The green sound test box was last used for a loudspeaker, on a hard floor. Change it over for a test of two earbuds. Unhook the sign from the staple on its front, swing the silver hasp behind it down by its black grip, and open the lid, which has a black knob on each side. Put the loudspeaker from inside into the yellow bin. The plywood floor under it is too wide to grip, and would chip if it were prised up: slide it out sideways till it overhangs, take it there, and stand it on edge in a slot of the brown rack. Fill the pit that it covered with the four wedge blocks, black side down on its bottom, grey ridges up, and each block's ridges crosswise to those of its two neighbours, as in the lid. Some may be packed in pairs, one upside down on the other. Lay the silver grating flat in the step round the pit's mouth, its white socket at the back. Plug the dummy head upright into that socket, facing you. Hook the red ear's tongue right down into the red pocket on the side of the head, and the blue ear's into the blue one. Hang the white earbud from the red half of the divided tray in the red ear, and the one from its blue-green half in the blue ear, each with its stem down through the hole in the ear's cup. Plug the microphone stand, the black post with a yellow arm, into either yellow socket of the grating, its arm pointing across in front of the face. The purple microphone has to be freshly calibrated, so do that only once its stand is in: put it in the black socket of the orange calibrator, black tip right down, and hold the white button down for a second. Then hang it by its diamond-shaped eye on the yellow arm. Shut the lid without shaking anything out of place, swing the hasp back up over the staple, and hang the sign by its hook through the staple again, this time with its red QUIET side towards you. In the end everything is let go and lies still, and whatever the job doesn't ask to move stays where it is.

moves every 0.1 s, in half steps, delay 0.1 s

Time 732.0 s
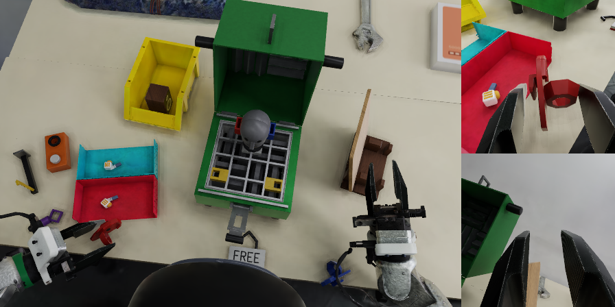C566 R555618302482447583593463497022e572622229 L447655282580533551554501416039e416606242

R433472494526486431500 L604428545489530447490
R433476494530486431500 L607426535473534446490
R435478492532486433500 L607420531464536451490
R437482492534488435500e503490508 L604412521454536456490
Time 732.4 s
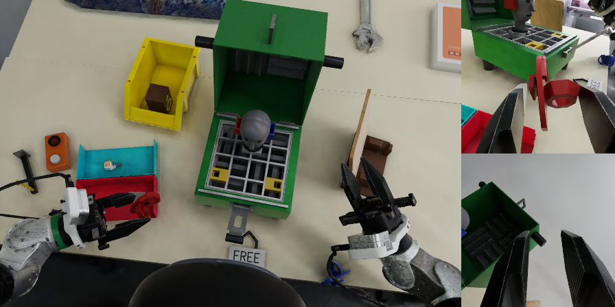C566 R541613301448451570566425496022e575618231 L467641291595505531531481407039e418608249

R439482491536488435500e503490508 L604408513450538460490
R441482493539490436500 L601402503449538464490e513502533
R441484493540490434500 L598398499447540467490e517508535
R443486491541492436500 L594390494449542468490
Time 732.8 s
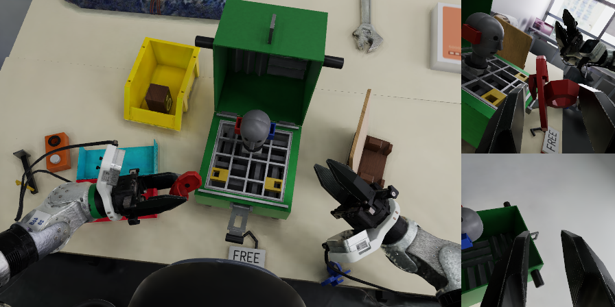C566 R530611299428461557538409485022e575616233 L482628294599491513507453412039e420607255

R445488491543492438500 L592382492451542470490
R445488491545492440500 L557420491468528481490
R447488491547492442500 L524452494487514489490
R447488491547494444500 L502474502
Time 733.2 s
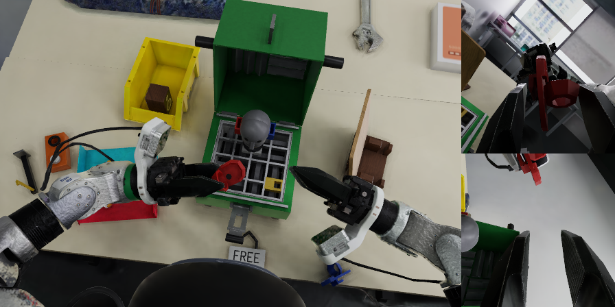C566 R518610296411483543499408461022e576612235 L497613293597476496480429432039e424611262

R447488491549494443500 L502478500504502496490e504518498
R467490495533498463500 L502480500506502495490e504518498
R488492499517500484500 L502480500508502495490
R500494504506502497500 L500482502506500497490
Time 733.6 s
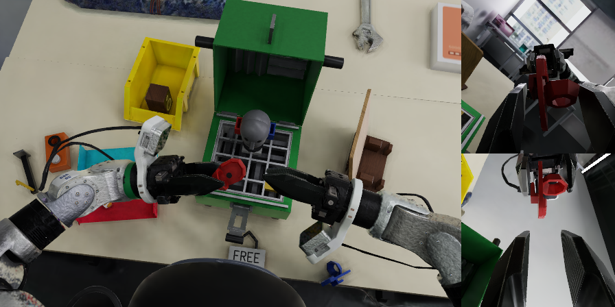C566 R510610294407500536477423441022e577609238 L497611293597476495479429432039e425613261

R502494504 L500490500
R502492504 L500494500
R502492504
R500494504
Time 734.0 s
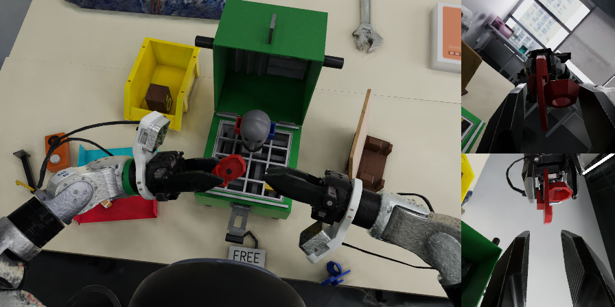C566 R510610294407501537476424440022e577609238 L497609294597475495479431431039e425613262

R500496502
hold
hold
hold
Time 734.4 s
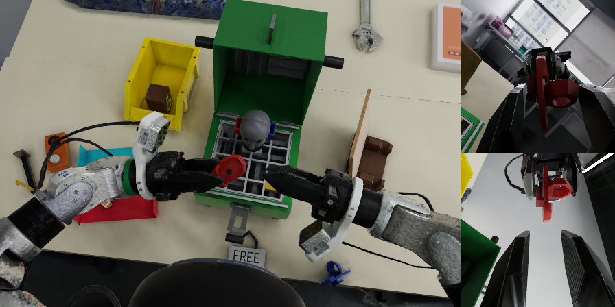C566 R510609295407500537476424440022e577609238 L497610294597475495478431431039e425613262

hold
R482496506498500498500
R465494511496502498500
R453496512
R453506512494500501500
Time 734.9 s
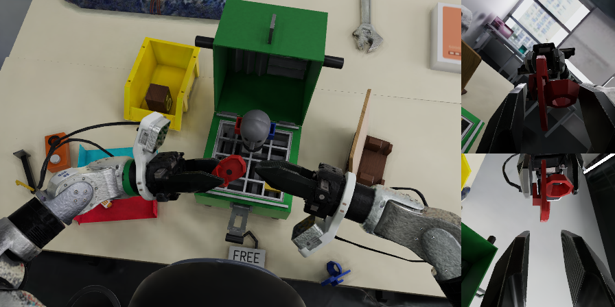C566 R507608296408501538475425439022e576610241 L497610294597475495478431431039e425613262

R465508511
R475508508
R486508503
R494506503
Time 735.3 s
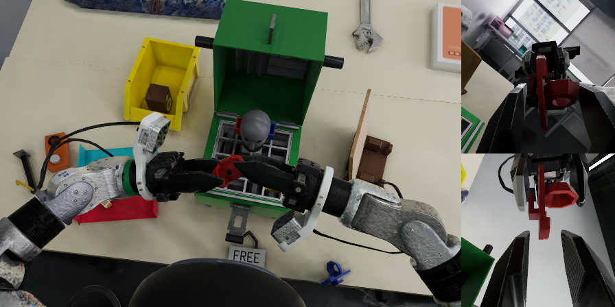C566 R501608298407501538475424441022e574613245 L497610294597475495478431431039e425613262

R498504500
R498504500
R498504500
R498504500
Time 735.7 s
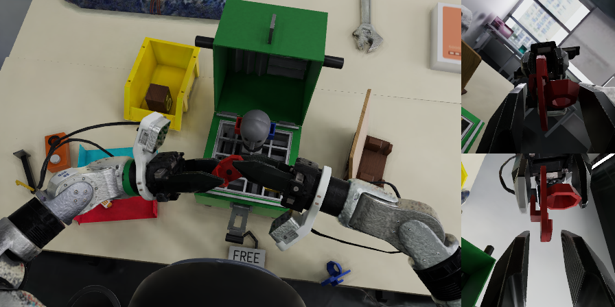C566 R501608298408501538475423441022e573613246 L497610294597475495478431431039e425613262

hold
R498500498500500500478
R498500498500500500478
R500500500500500500491
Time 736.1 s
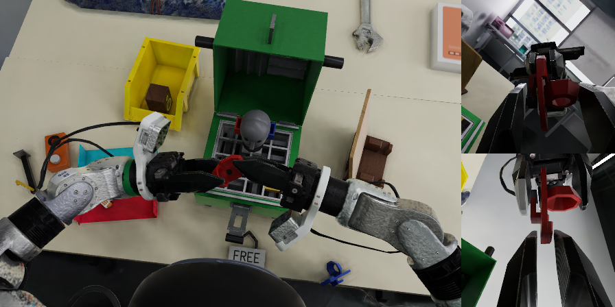C566 R500608298407501538475423441008e573613246 L497610294597475495479430431039e425613262

R500500500500500500494
R500500500500500500494
R500500500500500500494
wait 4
L500498498500500500514
L500498498500500500509
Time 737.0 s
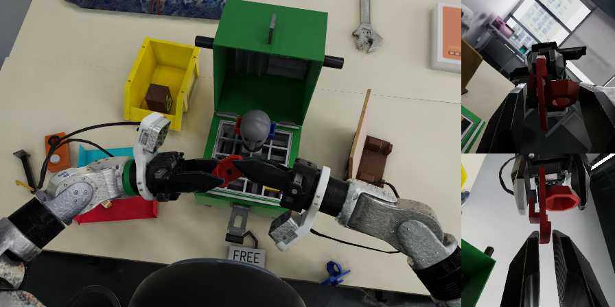C566 R500608298407501538475423441007e573613246 L497610294597475495479430431041e424613261

L470508501
L438518507
L426520527501476506500e476502456
L430520544501454510500e475504444
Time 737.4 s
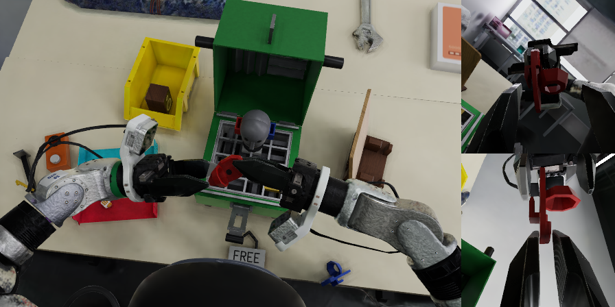C566 R500608298407501538475423441007e573613246 L493610293596474494477431432048e423612260

R487508535494516478494 L445512561501438514500
R474516571488530455494 L460502570503432516500
R469520585483540445494 L466502573497428514500
R477532582479546442494 L464506573493428515500e494522460
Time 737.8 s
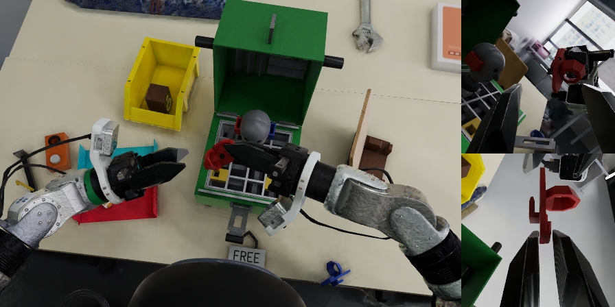C566 R498608304412512545461427443007e571611251 L483615301595482526505428431048e419612251

R486534573477548442494 L460502570491428513500e501530464
R492530569479550440494 L455502564491428515500
R499528560481552439494 L449504557487428517500
R505528552483552441494 L446506551485428517500
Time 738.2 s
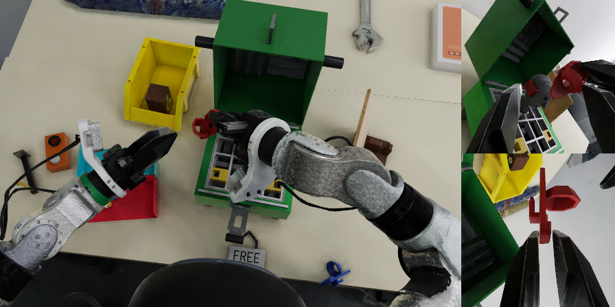C566 R492612319441549565421447469007e559603268 L476617314573494569543425449048e419617244

R518530543487554441494 L442506543483428516500e515540493
R525530536489556441494 L437508538481430514500e522546502
R543538528493556440494 L435506532481430514500
R556544523495556440494 L432504526479430516500
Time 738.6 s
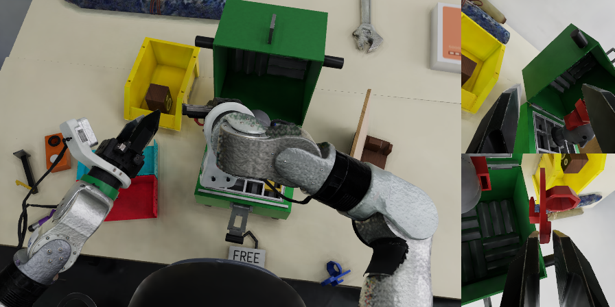C566 R493618325483568571403478498007e545597276 L466618322538508592564425481048e421622243

R548530518498538460494 L455508512485454511500
R527508512502518480494e486482501 L478512500491478507500
R513496507503506494494e500484500 L492512497496494504500
R502496502 L498506498
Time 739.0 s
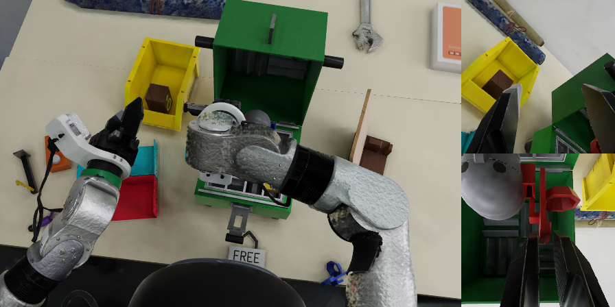C566 R500623328513570570402500519007e538595278 L460618325514517598570428502048e424625247

R498496500 L500506498
R496494502 L498506498
R498494502 L498506498
R498494502 L500504498
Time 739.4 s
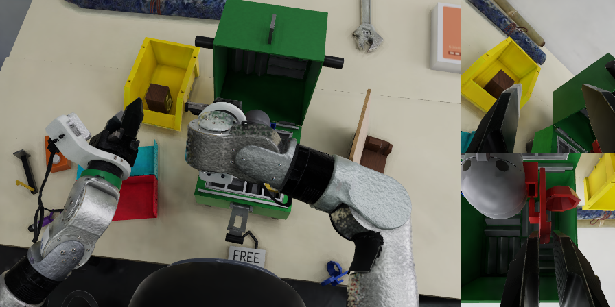C566 R500623328514570570402500519007e538594278 L460619325513517598570429503048e424625247

hold
hold
hold
hold
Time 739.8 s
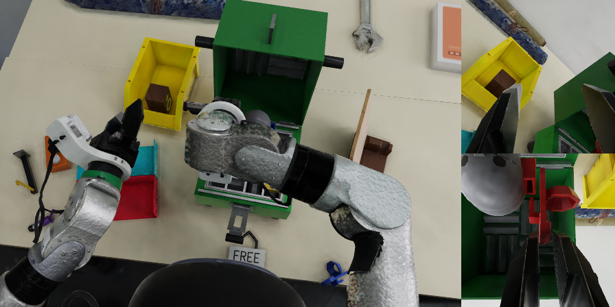C566 R500622328513570571402500518007e538594278 L460619325513517598571429503048e424625247

R504506500
R506512497504500500494
R508516497506500499494
R508516497508500499494e514494497
R506508499e510488497
R504508498
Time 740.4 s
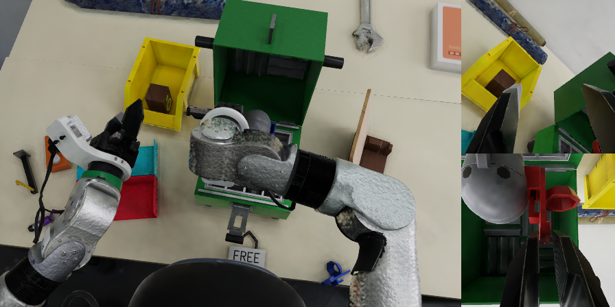C566 R501624328513567573402499518007e539595278 L460619325513517598571429503048e424625247

R502508498
R502504500
R502502500
hold
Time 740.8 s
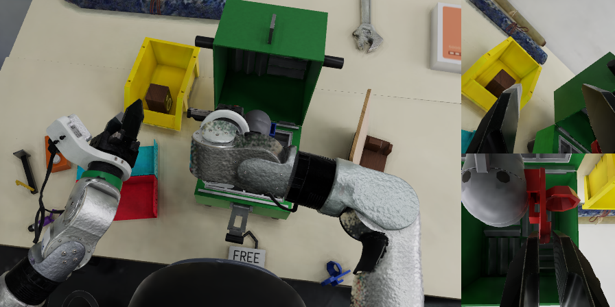C566 R501625328513567573402499518007e540593277 L460619325513517598571429503048e424625246

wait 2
R502500496496502500494
R501500494494502501494
R499498494
R498496498e498474498
R498502500e498474498
R500512500
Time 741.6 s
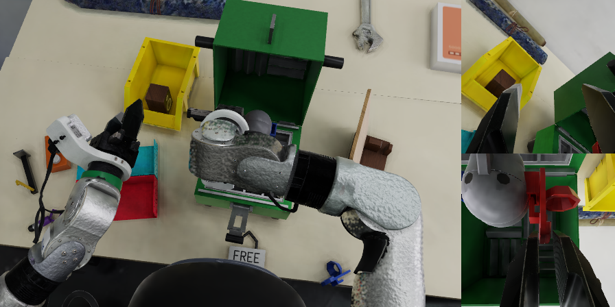C566 R501624327513569572402500519007e540592277 L460619325513517598571429503048e424625246

R500520498
R500516500
R500522500e496492500
R500526498e496490500
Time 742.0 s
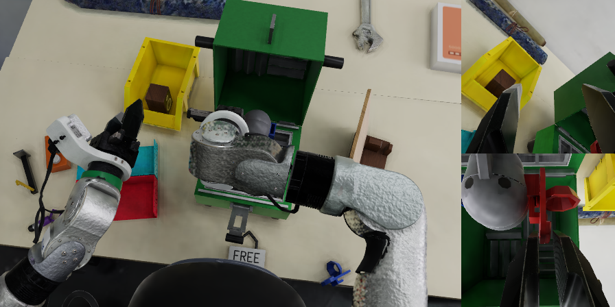C566 R500625327513568573402498519007e539590277 L460619325513517598571429503048e424625246

R504524496
R506524495494500499494
R507524493492500497494
R509524493492500497494
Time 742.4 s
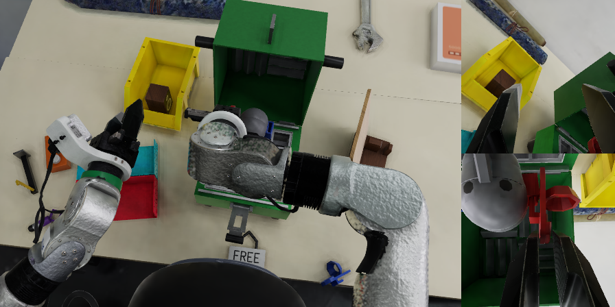C566 R499625328511566574402497518007e539588277 L460619325513517598571429503048e424625246

R509524493492502495494
R507522493492502495494
R509522493492502495494
R509522493493500495494
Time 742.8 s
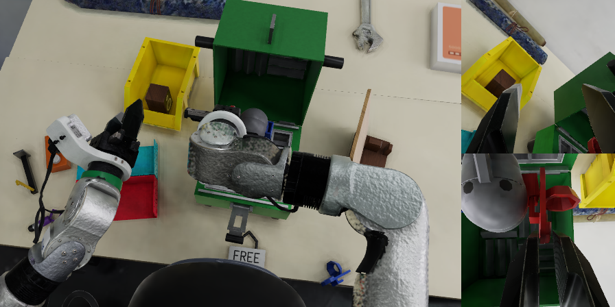C566 R499625328511566574402497518007e539588277 L460619325513517598571429503048e424625246

R509522493494500497494
R509506493494500497494
R512488495493502495494
R510492495494502497494
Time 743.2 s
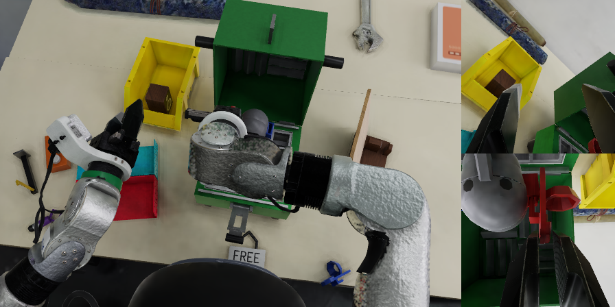C566 R499625328511567574402497518007e539588277 L460619325513517598571429503048e424625246

R502494498
R500494500
R500496500
hold
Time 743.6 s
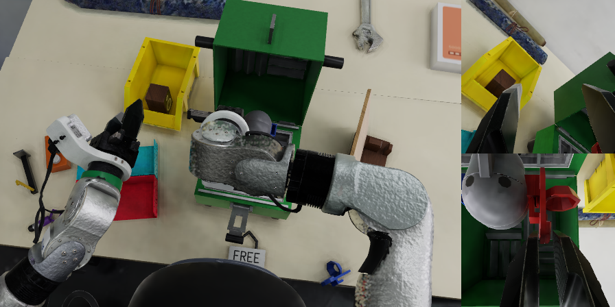C566 R501625327513569571402500519007e539587277 L460619325513517598571429503048e424625246

hold
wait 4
R502498500500502502494
R504498500502504502494
R504498500
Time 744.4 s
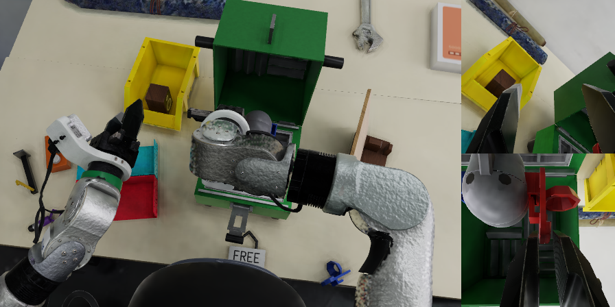C566 R501624327513569571402499519008e539587277 L460619325513517598571429503048e424625246

hold
hold
hold
R502502502500502502494
R504502502
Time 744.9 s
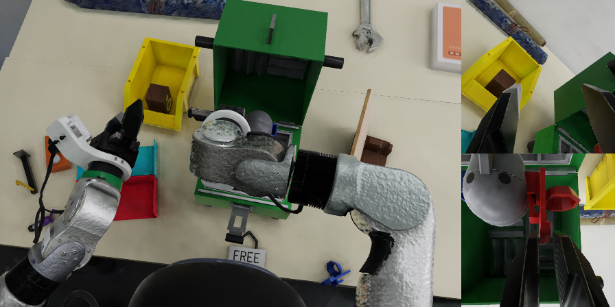C566 R501624326513569572402498520008e540587277 L460619325513517598571429503048e424625246

R504508502
R502514502
R500516500e496490498
R500518500e494486499
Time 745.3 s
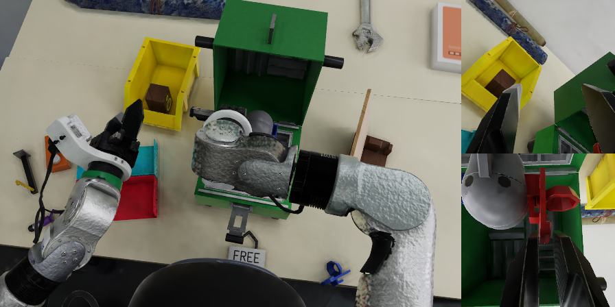C566 R501625327513568572402496521007e540587277 L460619325513517598571429503048e424625246

R502522498
R502522498
R500514498
R502510498
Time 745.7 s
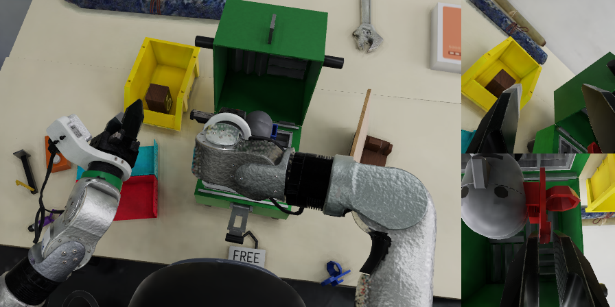C566 R501627327513568572402497521008e539586277 L460619325513517598571429503048e424625246

R500508498
R500508498
R502506498
R502506498
R502504498
R502504500
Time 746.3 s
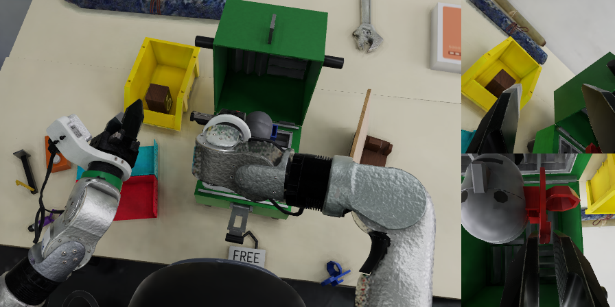C566 R501628327513568572402497521007e539586277 L460619325513517598571429503048e424625246

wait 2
R500502500500500500514
R500502500500500500509
R500500500500500500506
R498496500
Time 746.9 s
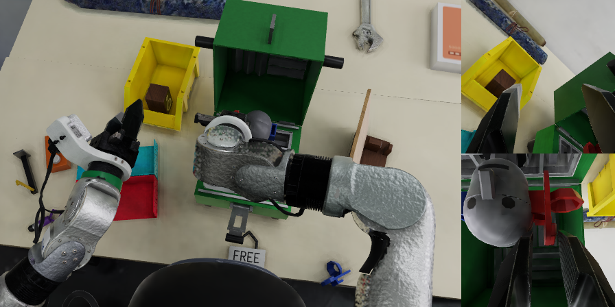C566 R502629327514569571402498521016e539587277 L460619325513517598570429503048e424625246

hold
hold
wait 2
R496476482
R493454462
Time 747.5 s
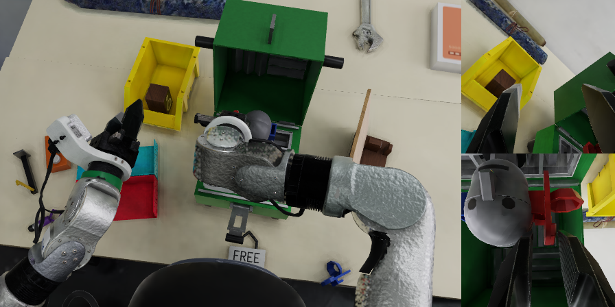C566 R502629327513569571402497521016e539587277 L460619325513517598570429503048e424625246

R507446441486506501500
R524450430470512501500
R554470425452522500500e530446471
R567488422442526499500e531446467
